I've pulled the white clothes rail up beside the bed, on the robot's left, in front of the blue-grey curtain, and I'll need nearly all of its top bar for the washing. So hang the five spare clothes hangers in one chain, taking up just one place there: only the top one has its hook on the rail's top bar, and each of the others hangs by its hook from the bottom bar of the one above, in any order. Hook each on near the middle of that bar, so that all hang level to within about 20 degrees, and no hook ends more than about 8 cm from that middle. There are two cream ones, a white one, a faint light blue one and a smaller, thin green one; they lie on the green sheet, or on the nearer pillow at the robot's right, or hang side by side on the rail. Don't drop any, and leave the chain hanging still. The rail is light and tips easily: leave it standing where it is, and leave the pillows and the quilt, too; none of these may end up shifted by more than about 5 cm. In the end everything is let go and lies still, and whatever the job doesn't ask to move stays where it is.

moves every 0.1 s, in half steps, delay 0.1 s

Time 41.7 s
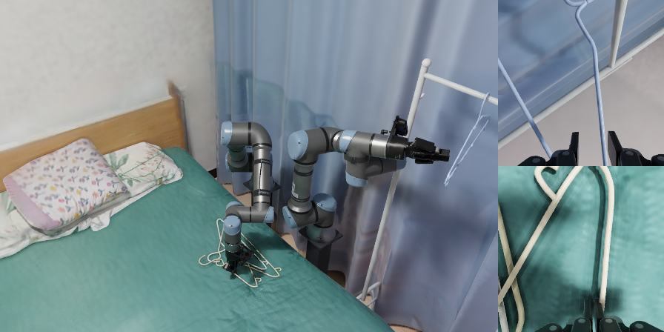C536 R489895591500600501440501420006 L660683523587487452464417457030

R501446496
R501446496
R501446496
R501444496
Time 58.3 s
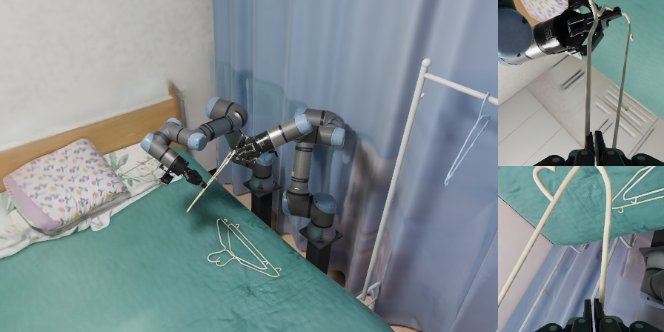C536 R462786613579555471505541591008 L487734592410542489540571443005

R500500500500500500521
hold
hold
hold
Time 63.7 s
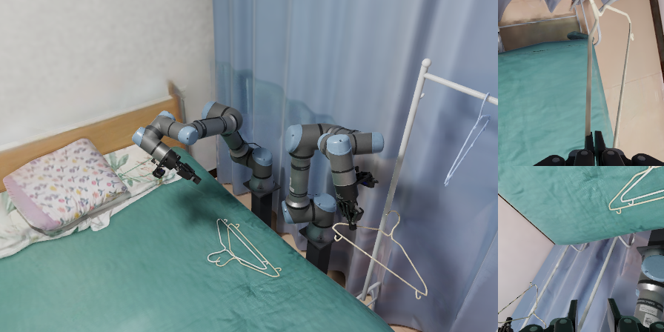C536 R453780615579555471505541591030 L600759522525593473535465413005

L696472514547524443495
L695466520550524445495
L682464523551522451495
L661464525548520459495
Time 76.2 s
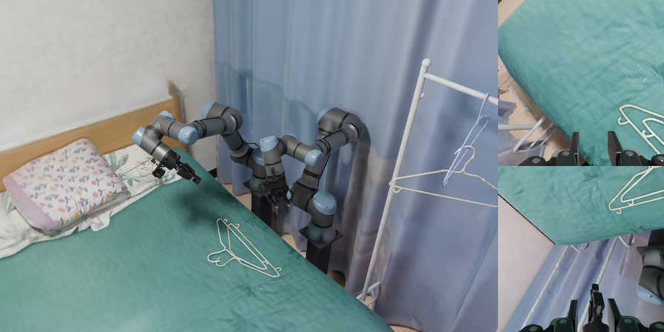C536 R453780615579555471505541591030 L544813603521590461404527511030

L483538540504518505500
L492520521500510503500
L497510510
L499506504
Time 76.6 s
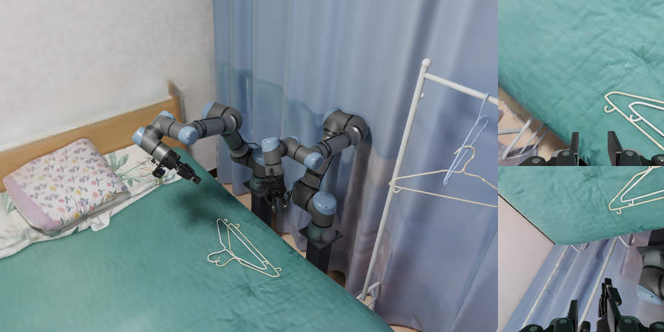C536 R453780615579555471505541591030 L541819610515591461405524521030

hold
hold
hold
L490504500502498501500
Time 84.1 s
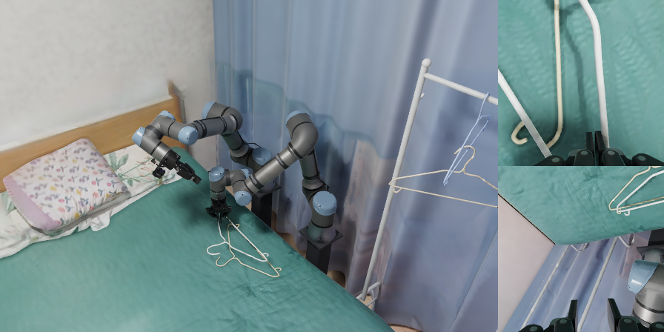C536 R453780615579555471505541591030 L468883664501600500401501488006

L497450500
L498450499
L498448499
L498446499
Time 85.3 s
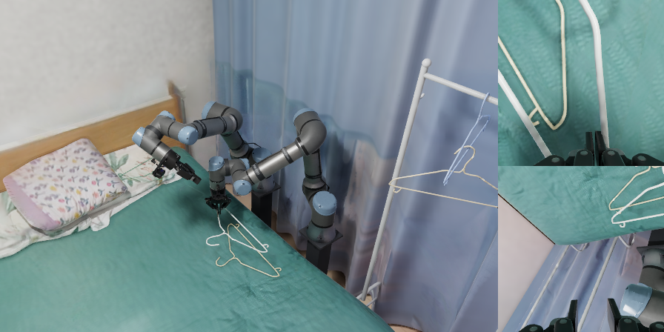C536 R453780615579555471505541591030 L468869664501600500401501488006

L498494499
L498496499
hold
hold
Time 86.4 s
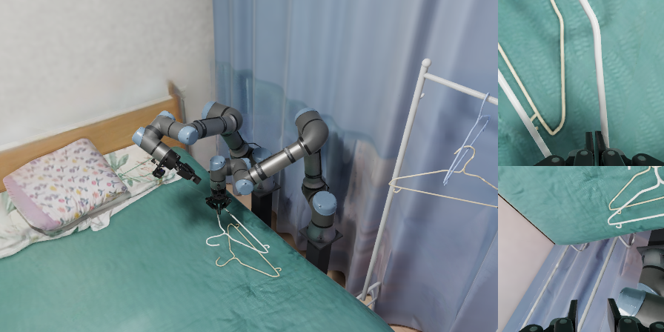C536 R453780615579555471505541591030 L468865659497600498401497486006

L562426302477474525495
L593412270470468527495
L634402248461460529495
L616422297469468522495
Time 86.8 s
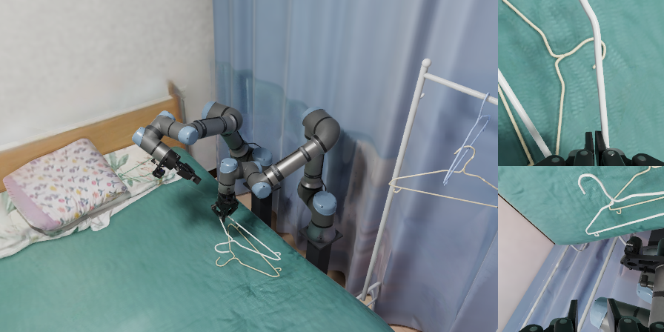C536 R453780615579555471505541591030 L475855633487598487404484476006

L658410276459460522495
L623436340469470515495
L667424322461462516495
L708418316452454514495
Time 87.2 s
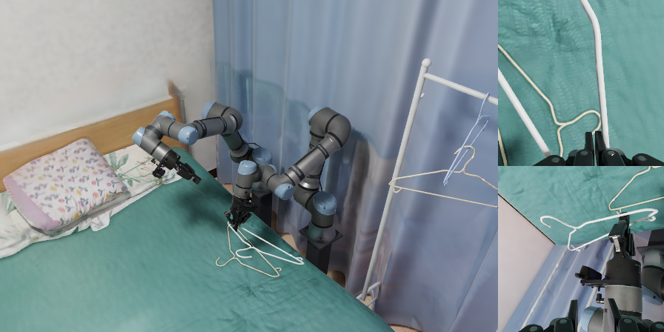C536 R453780615579555471505541591030 L491845607481593470411471465006

L677432355460462510495
L710430357454454508495
L728432377452452504495
L684448410462460501495
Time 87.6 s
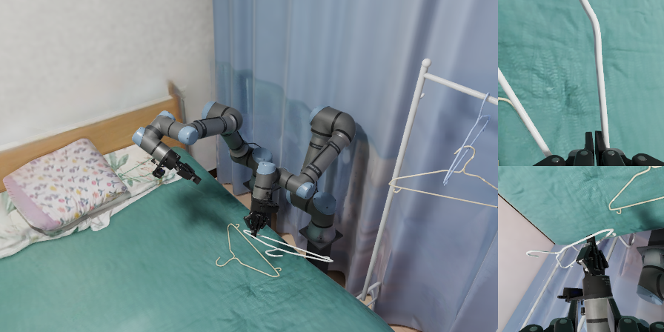C536 R453780615579555471505541591030 L514836587483585451420459457006

L693450424461458499495
L683456441464460495495
L671462455466462495495
L638470468474470495495
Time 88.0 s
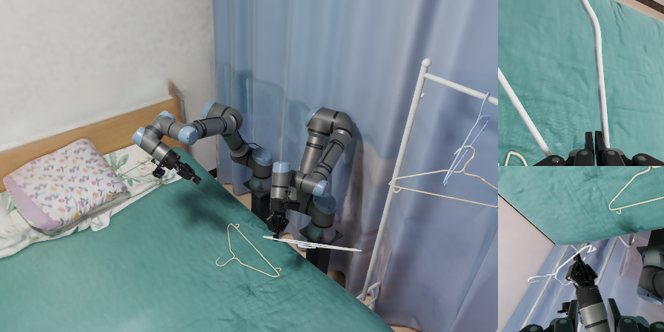C536 R453780615579555471505541591030 L537829576493576435428451451006

L596482481482480497495
L557490490490488497495
L530496497494494498495
L516500499
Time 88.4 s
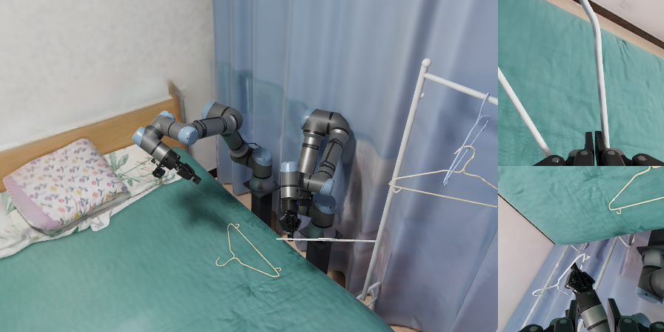C536 R453780615579555471505541591030 L551826573501570428432448449006

L507500500
hold
hold
L505490486498496499495
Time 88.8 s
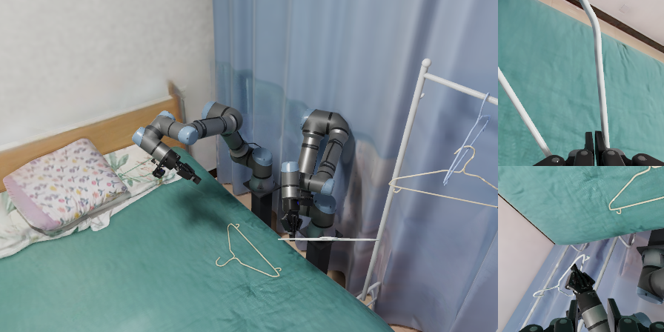C536 R453780615579555471505541591030 L552826573502569427432447449006

L524458448491488498495
L551412391481476496495
L594358326468460493495
L585374344470464493495
L626342302461450489495
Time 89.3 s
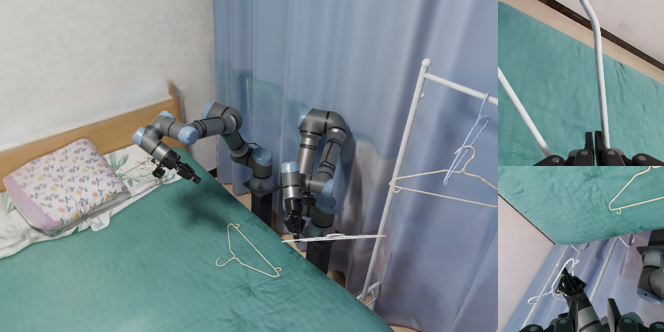C536 R453780615579555471505541591030 L557817563509563423436445446006

L602380349472462491495
L653348310461448489495
L623384354470460490495
L683354317460444487495
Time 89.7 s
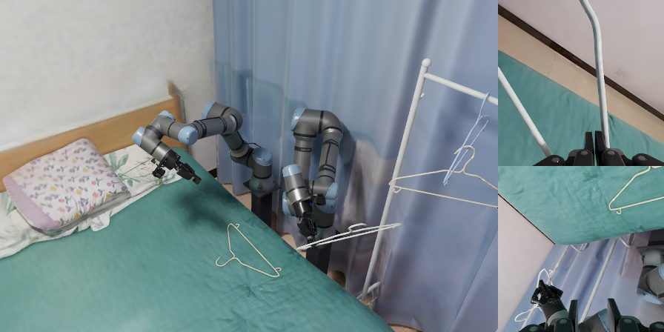C536 R453780615579555471505541591030 L572801542527551418444439444006

L648390361468456489495
L711368333459438485495
L667402375468452489495
L731390360461436486495
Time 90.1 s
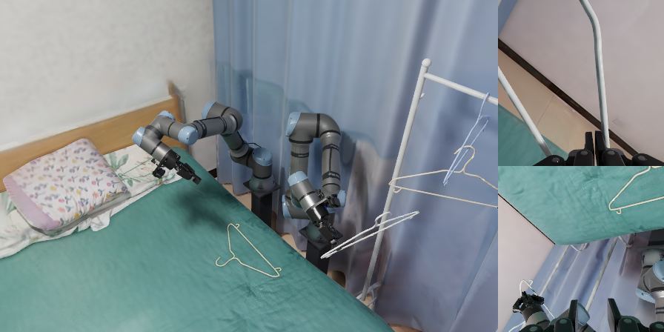C536 R453780615579555471505541591030 L592785522546537419453433442006

L681422397471452489495
L739418393464438485495
L686442424471452489495
L732446428466440485495
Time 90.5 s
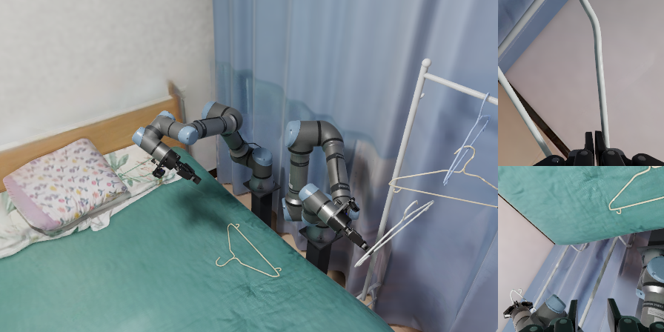C536 R453780615579555471505541591030 L616774508566523428463427442006

L759458443464434485495
L713470458471446489495
L716484473471446489495
L694496487474452488495
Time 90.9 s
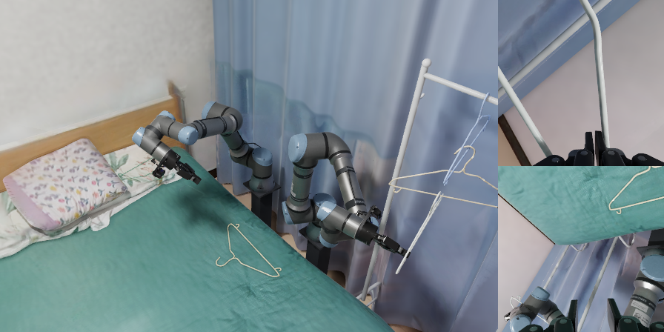C536 R453780615579555471505541591030 L644768501583510445472421445006

L658502495479460492495
L611504498485472494495
L567504500491482496495
L536502499494492498495
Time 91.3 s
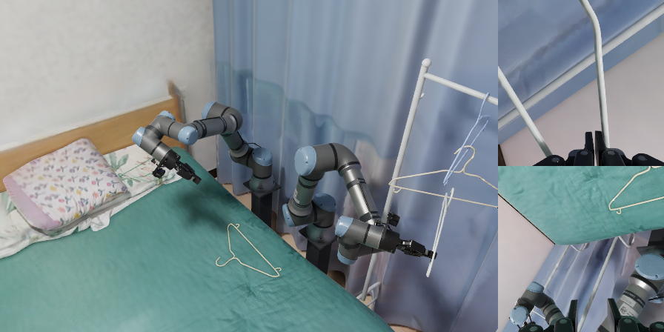C536 R453780615579555471505541591030 L664768500591502459479417448006

L517502497
L507502498
L502502497
hold
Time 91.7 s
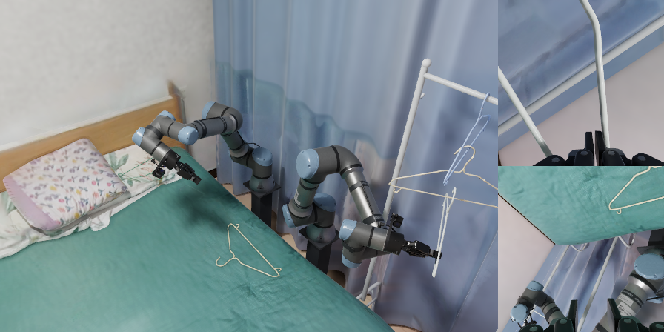C536 R453780615579555471505541591030 L667768500592501462479417449006

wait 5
L504500511
L511502523
L512502524
L516502532499498502495
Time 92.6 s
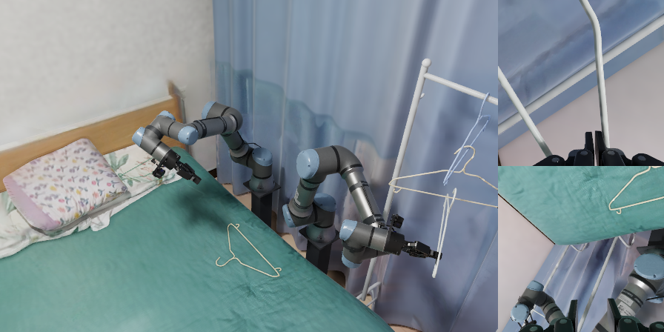C536 R453780615579555471505541591030 L668768501592501461479416449006

L518500536
L517502540
L519502544500498503495
L518506546
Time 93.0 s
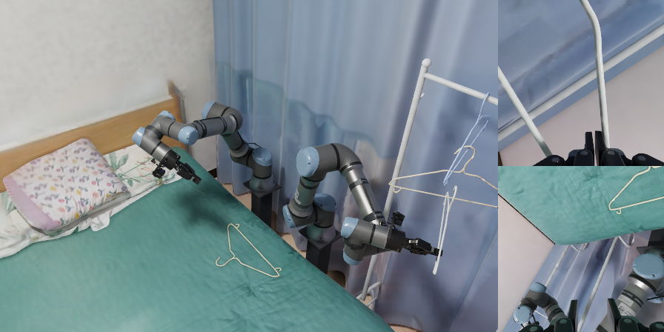C536 R453780615579555471505541591030 L669769504592501462480416449006

L520510547
L518516543
L517522540
L514530535
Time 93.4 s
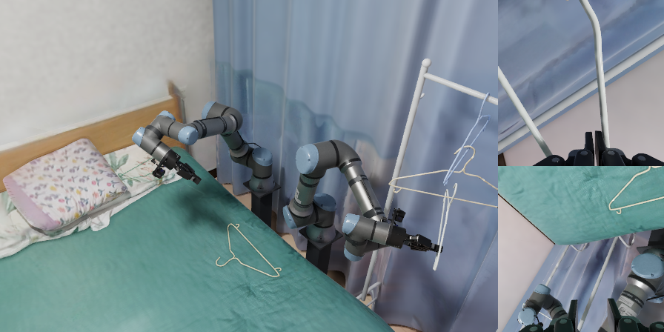C536 R453780615579555471505541591030 L672770509593502462481416449006

L513534530
L511540526
L509542522
L507544518
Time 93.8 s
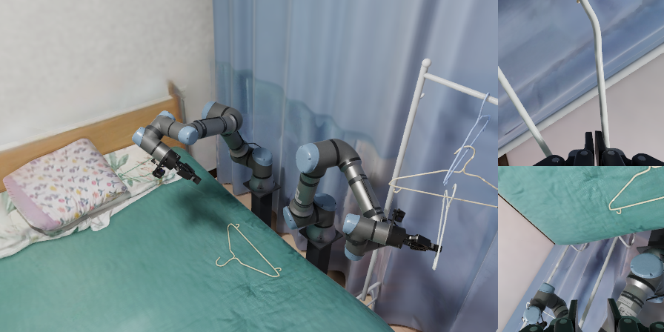C536 R453780615579555471505541591030 L673774513593502462481416449006

L506546515
L506550512
L504550511
L504544508
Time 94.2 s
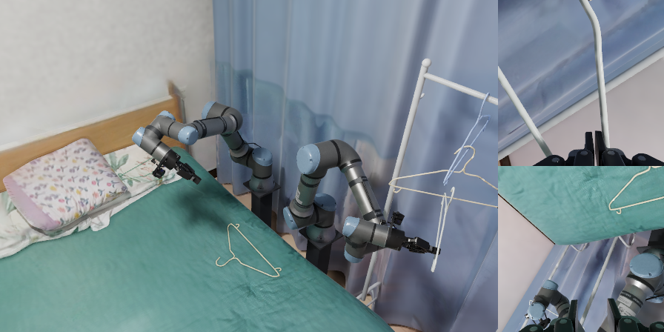C536 R453780615579555471505541591030 L674779515593502462481416449006

L504536508
L504528505
L502522504
L502516504
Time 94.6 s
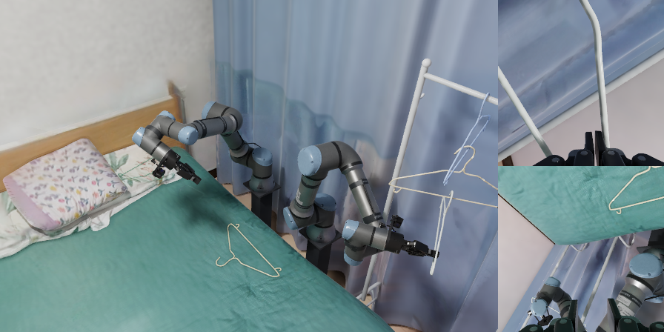C536 R453780615579555471505541591030 L674784515593502462481416449006

L502510504
L500508503500498500524
L502504501500498500524
L502504501500498500524
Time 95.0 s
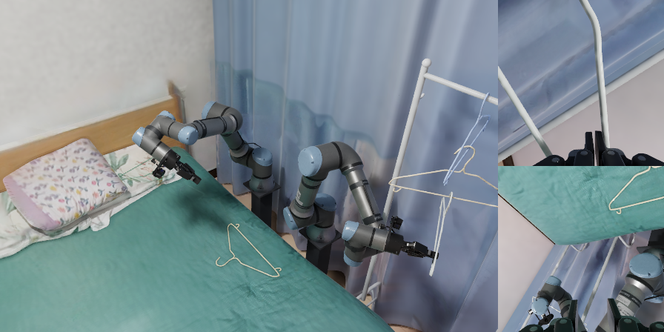C536 R453780615579555471505541591030 L674785516593502462481416449006

L502502501500498500524
L500500500500500500518
hold
hold
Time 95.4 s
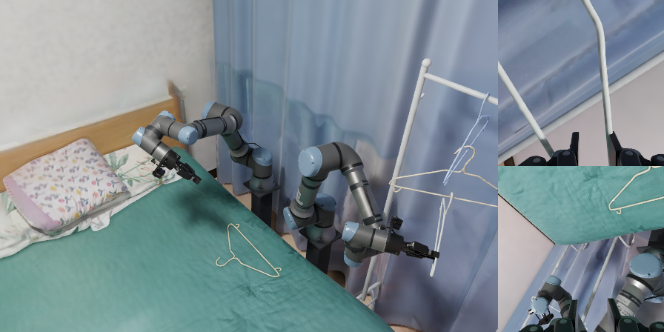C536 R453780615579555471505541591030 L675785516593502463482416449030

hold
hold
hold
hold
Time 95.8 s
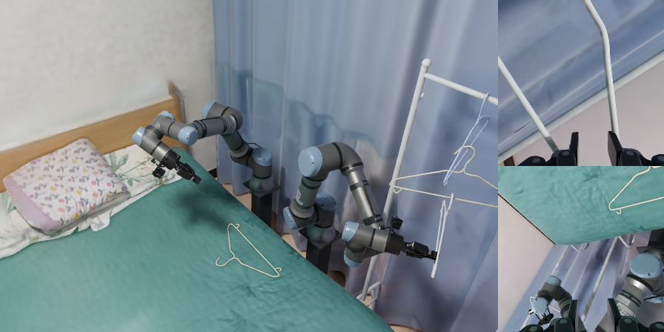C536 R453780615579555471505541591030 L674785516593502463481416449030

hold
hold
L491500506
L481500509
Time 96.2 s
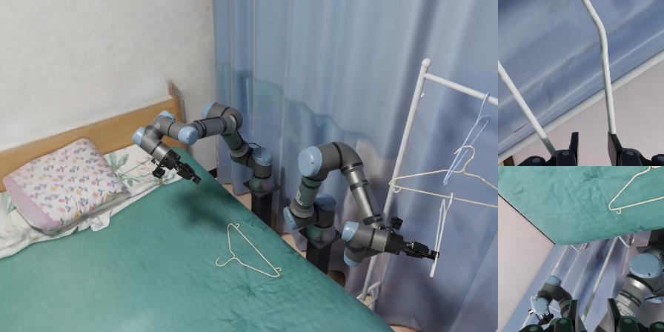C536 R453780615579555471505541591030 L674785516593502463481416449030

L474500511
L469500512
L469500512
L470500513
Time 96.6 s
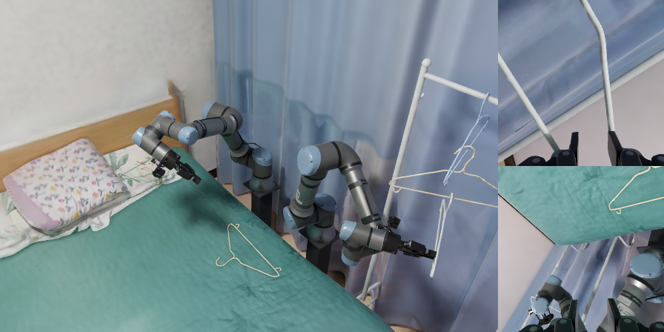C536 R453780615579555471505541591030 L672785517593502463481416449030

L472500511
L477500511
L478498509
L481498509
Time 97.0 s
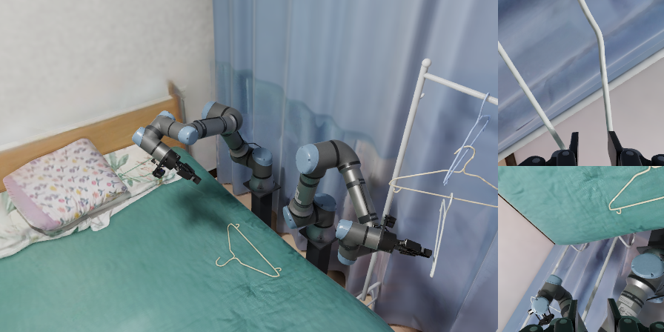C536 R453780615579555471505541591030 L669785518593502463481416449030

L482498507
L482500507
L484500505
L485500506
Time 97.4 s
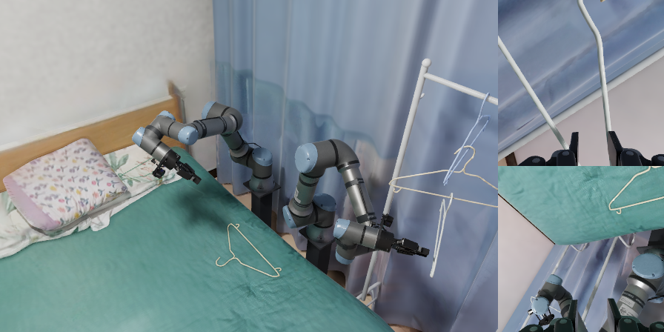C536 R453780615579555471505541591030 L666785519593502463481416449030

L486500505
L489500504
L489500504
L490500503
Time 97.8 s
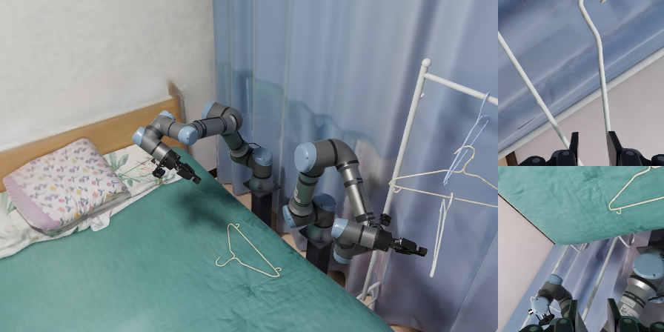C536 R453780615579555471505541591030 L665785520593502463481416449030

L490500503
L492500504
L492500504
L492500504
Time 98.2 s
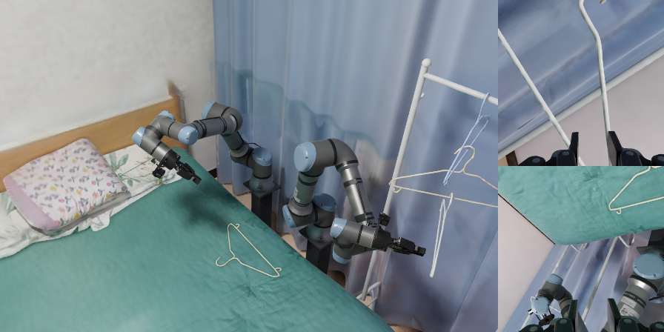C536 R453780615579555471505541591030 L664785520593502463481416449030

L492500504
L490500503
L490498503
L490498503
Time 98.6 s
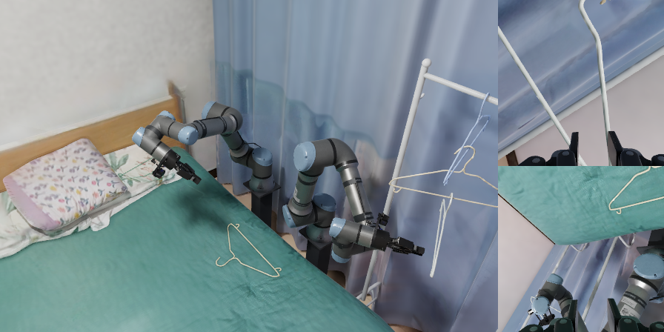C536 R453780615579555471505541591030 L663785521593502463481416449030

L493500502
L496500502
hold
hold
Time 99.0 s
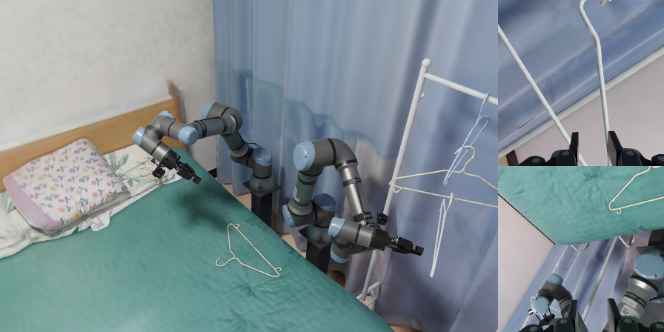C536 R453780615579555471505541591030 L662785521593502463481416449030

hold
L491504496502502501500
L473514483508508503500
L443530463515518506500
L404554441527532510500
L360582426536546515500
L315614418549558519500
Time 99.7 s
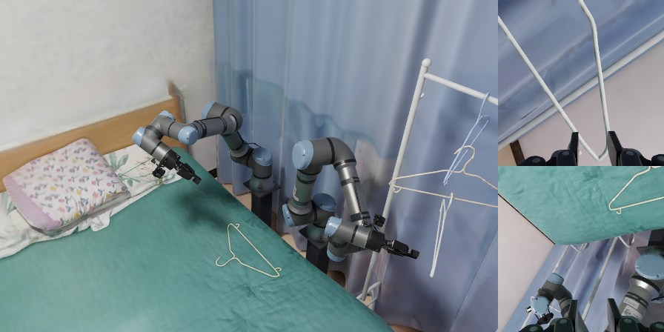C536 R453780615579555471505541591030 L656788517590507457480419445030

L268646423559570524500
L308622443549556519500
L277646465556562522500
L246672494564568525500
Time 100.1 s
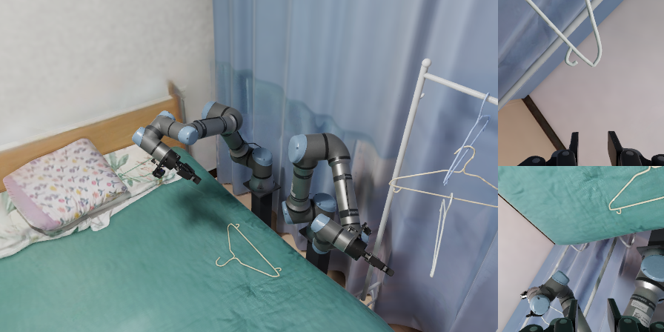C536 R453780615579555471505541591030 L633803508575525439471429435030

L292644502552556521500
L255674535562564524500
L318630537545546516500
L281662574557554520500
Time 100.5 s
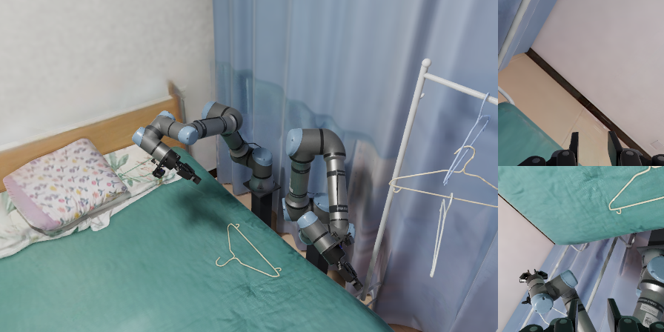C536 R453780615579555471505541591030 L606821507555546431459442429030

L334624566544540515500
L293658611557550520500
L344620593545538516500
L310652643559548518500
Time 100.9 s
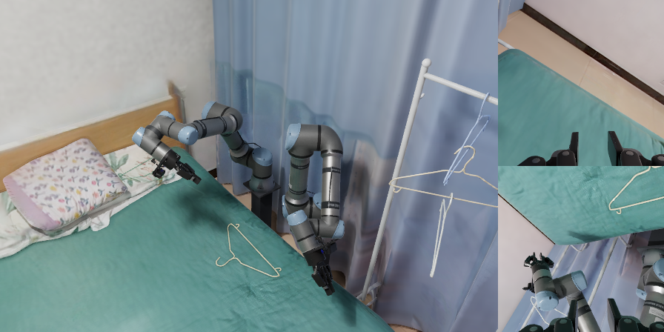C536 R453780615579555471505541591030 L582838516538564433449454427030

L356616617546536515500
L329642670559544518500
L373608638545534513500
L354630691558540516500
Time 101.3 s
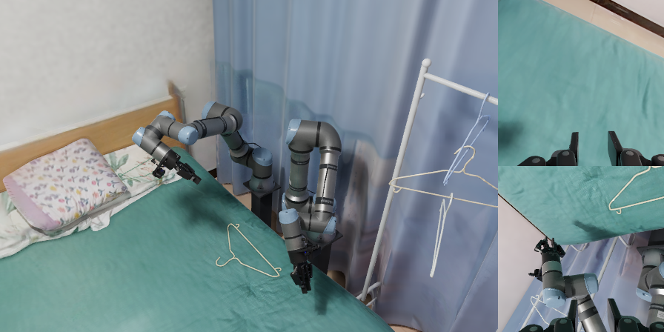C536 R453780615579555471505541591030 L562854531522580444439466428030

L393598652544530511500
L381614701555534513500
L383618739563536512500
L407594700552530511500
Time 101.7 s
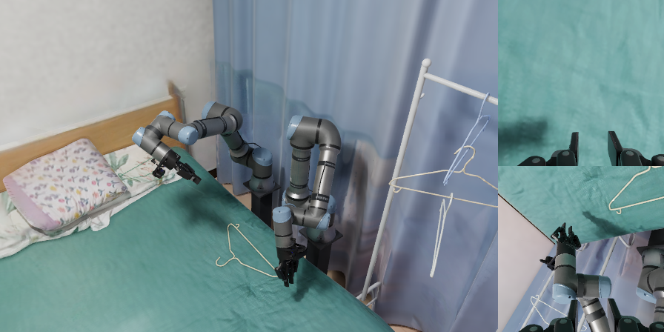C536 R453780615579555471505541591030 L547868552510591459430477432030

L415594723556530509500
L431584725555528506500
L443576724554526505500
L458564705549522504500
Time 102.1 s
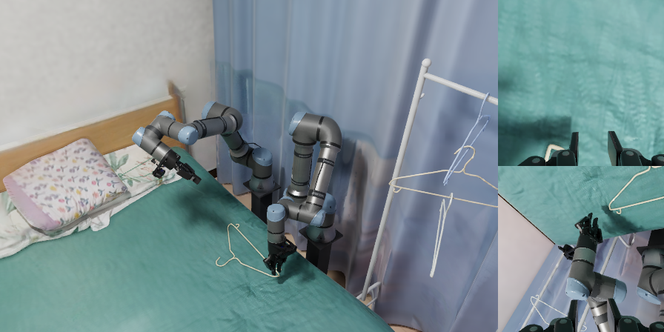C536 R453780615579555471505541591030 L536880578502598481423490438030

L471546660538516503500
L483530607526510502500
L491516563514506501500
L496508532507502500500
